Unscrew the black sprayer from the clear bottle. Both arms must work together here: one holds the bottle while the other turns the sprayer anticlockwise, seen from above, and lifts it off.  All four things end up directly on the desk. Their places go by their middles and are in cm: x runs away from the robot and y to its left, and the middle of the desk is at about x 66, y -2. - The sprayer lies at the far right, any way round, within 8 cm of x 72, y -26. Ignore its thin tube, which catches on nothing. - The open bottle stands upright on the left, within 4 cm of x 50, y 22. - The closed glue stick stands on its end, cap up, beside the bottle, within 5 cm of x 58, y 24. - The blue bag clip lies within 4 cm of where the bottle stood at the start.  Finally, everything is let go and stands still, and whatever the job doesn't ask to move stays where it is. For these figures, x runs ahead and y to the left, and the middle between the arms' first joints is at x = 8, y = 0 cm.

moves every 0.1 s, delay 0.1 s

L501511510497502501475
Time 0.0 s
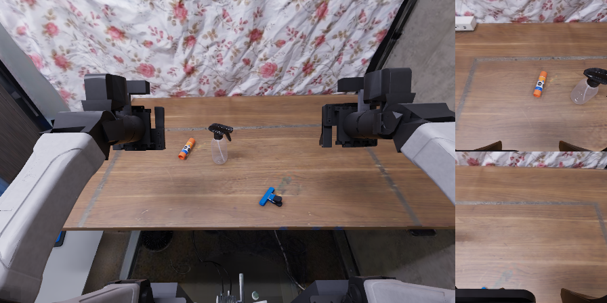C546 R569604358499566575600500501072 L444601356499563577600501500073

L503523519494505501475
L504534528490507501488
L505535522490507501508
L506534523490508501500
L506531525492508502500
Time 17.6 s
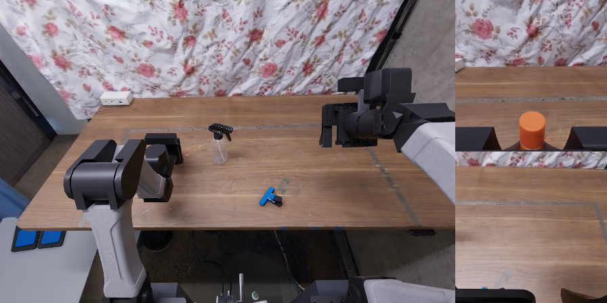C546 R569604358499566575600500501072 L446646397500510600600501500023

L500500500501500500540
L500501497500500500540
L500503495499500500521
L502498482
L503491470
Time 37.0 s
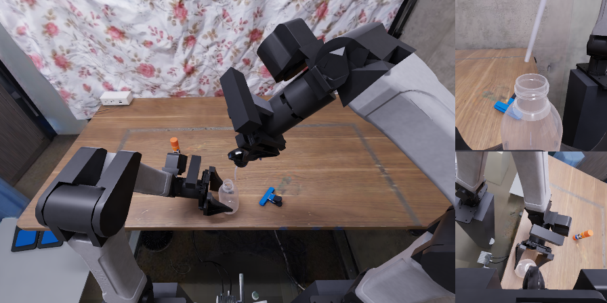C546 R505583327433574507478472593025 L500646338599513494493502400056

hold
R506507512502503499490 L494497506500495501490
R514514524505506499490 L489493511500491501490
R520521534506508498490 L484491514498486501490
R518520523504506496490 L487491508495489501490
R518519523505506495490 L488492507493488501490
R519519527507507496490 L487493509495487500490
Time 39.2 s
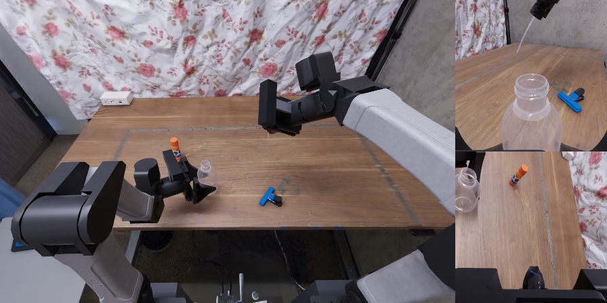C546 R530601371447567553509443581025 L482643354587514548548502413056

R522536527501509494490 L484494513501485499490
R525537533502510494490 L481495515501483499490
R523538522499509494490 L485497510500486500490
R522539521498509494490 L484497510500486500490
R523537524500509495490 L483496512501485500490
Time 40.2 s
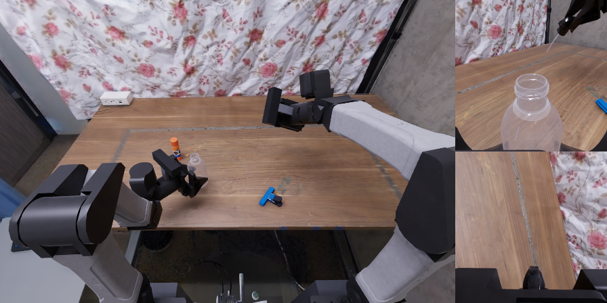C546 R543613394462559571521431569025 L473643362568513572573502431056

R523540518498509495490 L484497510500486499490
R523541518498509495490 L484499510500486499490
R523538522500510496490 L483499511500485499490
R527540528501511495490 L481499512500483499490
R523538519498510496490 L486500509500487499490
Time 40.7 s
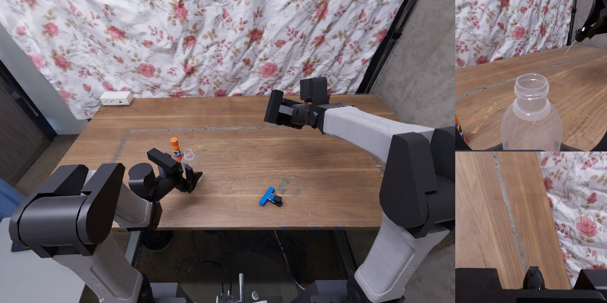C546 R550619406471554579526426561025 L467642367554512583583502445056

R523534520500510496490 L485500509500486499490
R522526527504510497490 L485501510500485499490
R526527532505511497490 L483502511499484499490
R522527523501510497490 L488502509499487499490
R521531520500509497490 L486503510500487499490
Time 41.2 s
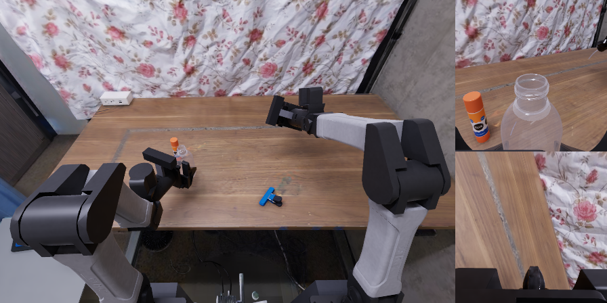C546 R558629416480552583530422555025 L461642371539512591592502460056

R518531523502508498490 L485505512500485499490
R518532526503508498490 L484506514500485499490
R517530516501507498490 L488502512501488499490
R514531510499506499490 L490502512502491499490
R510527509500504499490 L493502511503494499490
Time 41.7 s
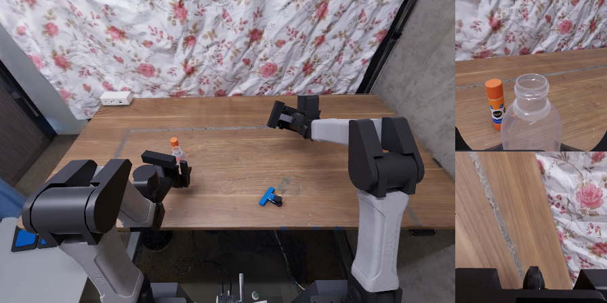C546 R563638424487549586532420550025 L455646373525515596597501475056

R508527509500504499490 L495505510502496499490
R508528507499503499490 L497505508502497500490
R508526505498503499490 L497502508502498500490
R507522505499503499490 L497500508503498500490
R507518506 L497499508503498500490
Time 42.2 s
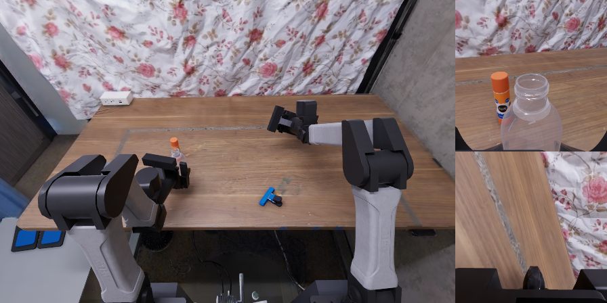C546 R565645427488549587532419550025 L454650374521515597598501478056

R506518506 L497500507503498500490
R506520505 L497500507502498500490
R506521504 L497499507
R505518502 L497498507
R505515502 L498498506
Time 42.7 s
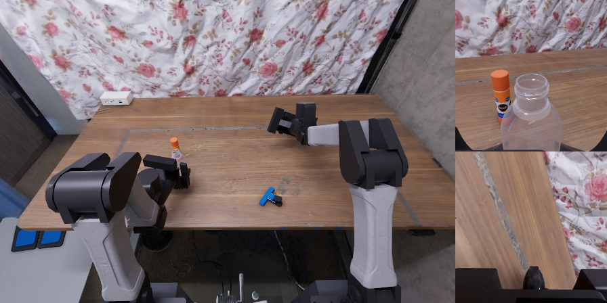C546 R566647428489548587533419549025 L454651375521514597598501479056

R505512501 L498498505
R505511501 L497498505
R504512501 L498498505
R504512501 L498499504
R504512500 L498499502
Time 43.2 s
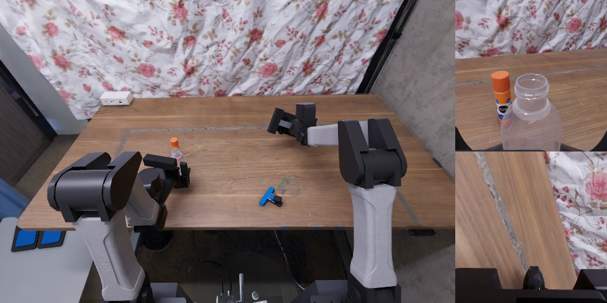C546 R566648429489548587533419549025 L454651376520513597598501479056

R503508500 L499499501
R502502500
hold
hold
hold
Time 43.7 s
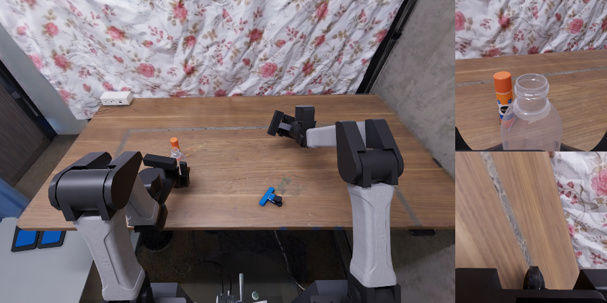C546 R567651429491549587533419549025 L453651376520513597598501480056

hold
R500499500500500500521 L500499501501500499520
R499499500500500500522 L500499501501500499520
R499499500500500500518 L500500500500500500517
hold
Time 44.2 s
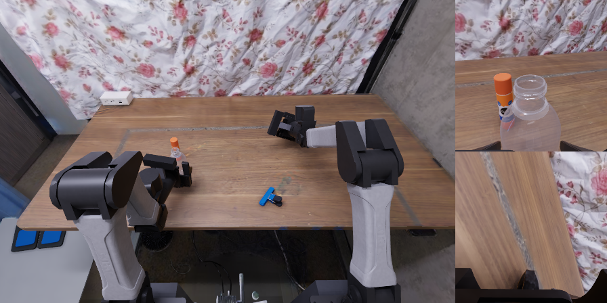C546 R567651429491549587533419549048 L453650376520512597598501480076

hold
hold
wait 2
R500495486 L498496489498500500500
R502490472 L496491478497500501500
R502489468499500501500 L495486476
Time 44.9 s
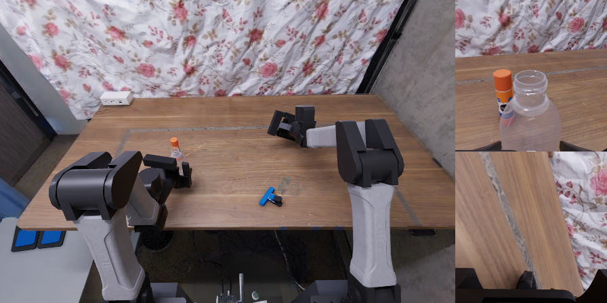C546 R567652428491549587533419549045 L453651375519515597598500481075

R499473462498500503500 L495475472499501501500
R497458459498500504500 L495474466495501502500
R491449452495500507500 L496462461494502503500
R486447451494500510500 L496450464496503504500
R481461452492500512509 L499460478500503503500
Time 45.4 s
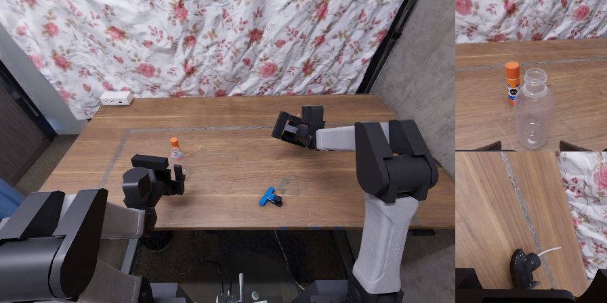C546 R568643412492556582535424555045 L449644361516529594599498483075

R475477453491499513509 L501471495505504502500
R470491452489498514505 L503485503504504501500
R468501450487498515500 L503495500502503501500
R468502451487498515500 L503493501503503501500
R468500451487498515500 L503493501503503501500
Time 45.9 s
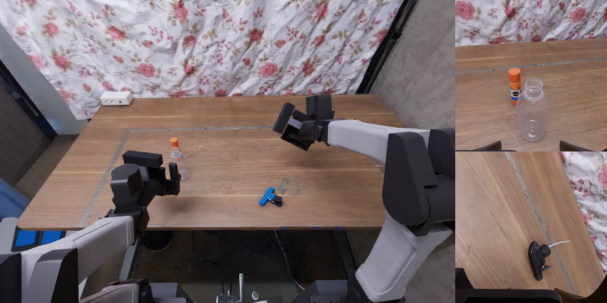C546 R562634396486566574544437564055 L449637357517530594598500483075

R474499463491498513500 L503493501503502501500
R474499462491499513500 L502494501
R473502457489499513500 L501495501
R469504449486498514500 L501498501
R474501461491498512500
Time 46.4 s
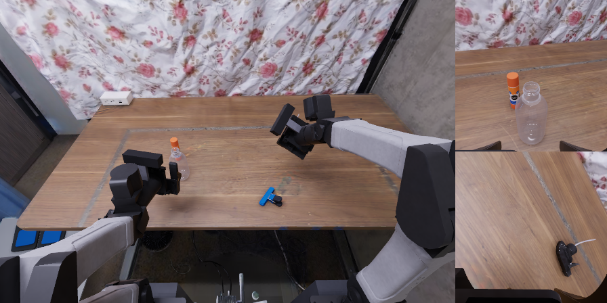C546 R555634383478573564552453572055 L449636357518528594598501481075

R475501462491499512500
R475503456488499512500
R471504448485499514500
R475502459489499512500
R476504459490499512500
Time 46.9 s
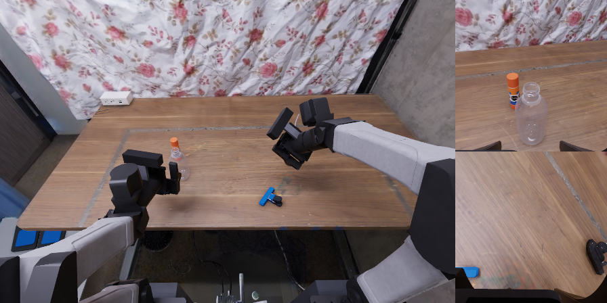C546 R547634370469578554556469577055 L449636358518527594598501481075

R476508455488499512500
R475512449486499513500
R478509458489499511500
R481510463491499510500
R484512467492499508500
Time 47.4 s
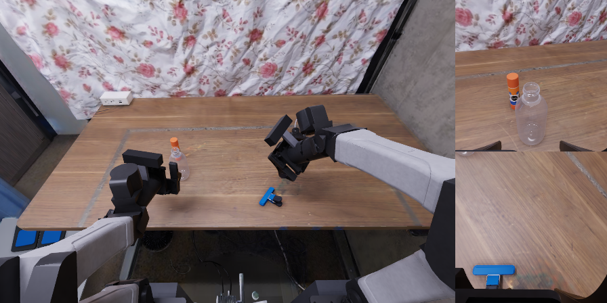C546 R541636358461580545559484579055 L449636358518527594598501481075

R486513468492499508500
R487511472493499507500
R488508476495499507500
R489506478496498506500
R490505479496498505500
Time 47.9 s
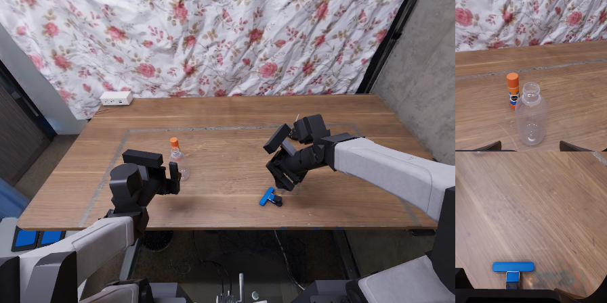C546 R538640352457581540560493580055 L449636358518527594598501481075

R490505480496498505500
R490506480496498505500
R491506480497499505500
R492504482497499504500
R493502484498498504500
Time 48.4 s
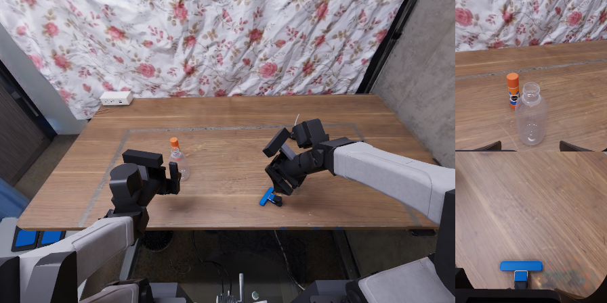C546 R537642349455581538560496580055 L449636358518527594598501481075

R494501486498498504500
R494501486498498503500
R495501487498498503500
R495501487498499503500
R496501489499499503500
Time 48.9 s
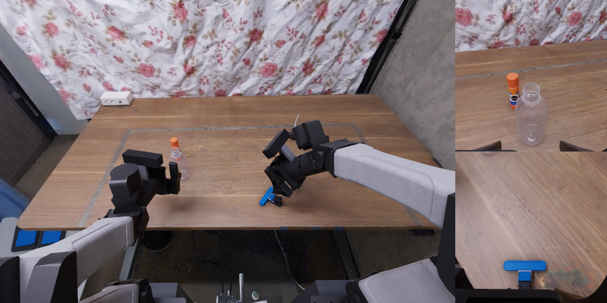C546 R536642347454581537560498580055 L449636358518527594598501481075

R497501493
R498501497
hold
hold
hold
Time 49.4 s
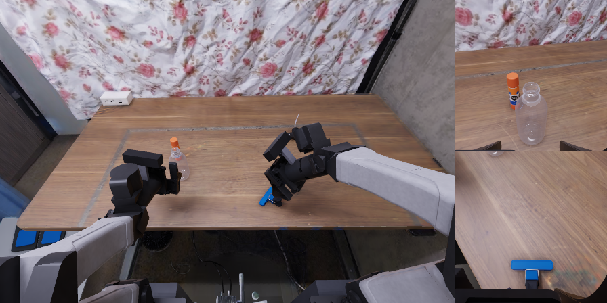C546 R535642345452580536559500581055 L449636358518527594598501481075

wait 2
R498513502
R496522503
R496530500
R499527498495501498500
R501527497494501497500
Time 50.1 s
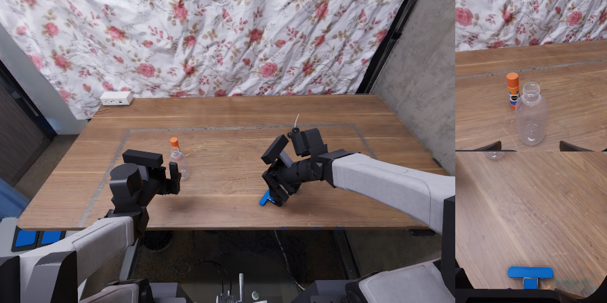C546 R533646347450577538559498581055 L449636358518527594598501481075

R500523500496501498500
R500523500497501498500
R501523498496501497500
R502522498496501497500
R502520500497501497500
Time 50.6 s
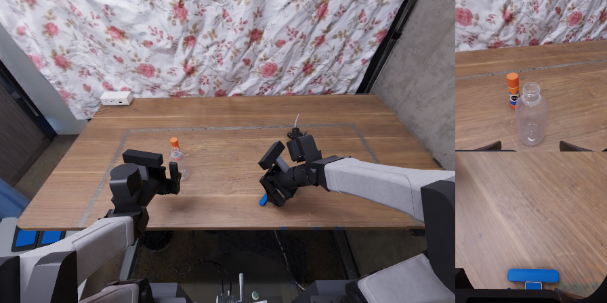C546 R532652347450578537558499581055 L449636358518527594598501481075

R503519500497501497500
R503519499497501497500
R503518499497502497500
R503516498496502497500
R504513498496502497500
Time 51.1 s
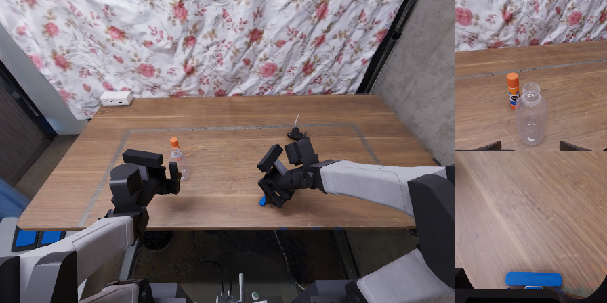C546 R531655347449578537558499581055 L449636358518527594598501481075

R505511499497501497500
R505511499497501497500
R505511499497501497500
R504509500498501497500
R503504501
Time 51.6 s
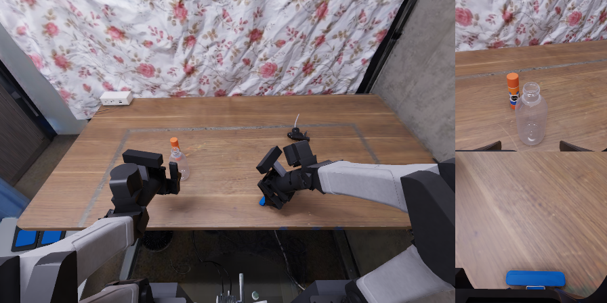C546 R531657347450579536559500581054 L449636358518527594598501481075

R502501501
hold
hold
hold
R500500501500500500460
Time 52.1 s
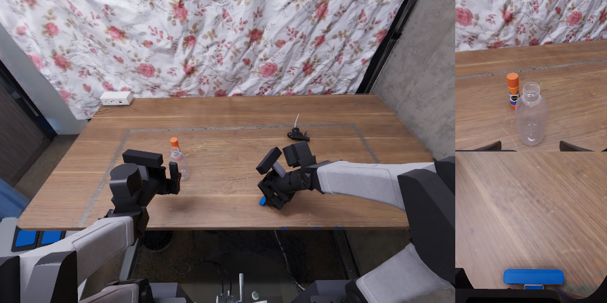C546 R532658347452580536559500580054 L449636358518527594598501481075

R500500501500500500460
R500499501500500500468
R500499501500500500489
R500499501500500500490
R500499501500500500491
